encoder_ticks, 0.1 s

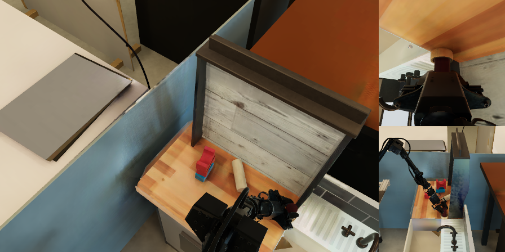R joints 5 38 22 -109 32 -35, 410 -58 49, 59 -49 -64, 64 77 0, 27. Camera 35 -24 843, 44 34 -83, 60 -80 0
2099,2480,2303,806,2417,1652,27

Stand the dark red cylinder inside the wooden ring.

2129,2502,2336,713,2508,1775,0
